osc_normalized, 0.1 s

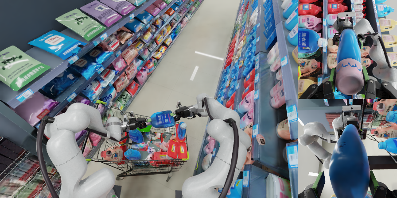R 548 -132 1150, -42 91 1, 0 1 -100, 84. L 510 20 1131, 25 -97 6, -1 6 100, 53. Camera -77 6 2151, 63 3 -78, 7 -100 2

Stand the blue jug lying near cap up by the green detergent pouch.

[0.002, -0.001, -0.003, 0.000, 0.000, 0.000, -0.99, 0.000, 0.000, 0.000, 0.000, 0.000, 0.000, 0.71]
